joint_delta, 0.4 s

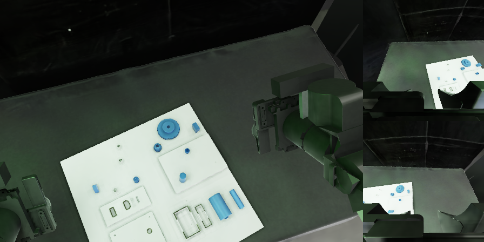R joints 0 72 72 -41 0 -1, 339 -250 220, 75 0 -66, 1 -100 1, 74. L joints -1 73 71 -42 0 1, 332 242 205, 72 -2 -70, -4 -100 -1, 74. Camera 166 9 772, 40 -15 -90, -32 -95 1

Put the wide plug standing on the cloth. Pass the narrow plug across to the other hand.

R523519476544507507489 L460486435574470460490
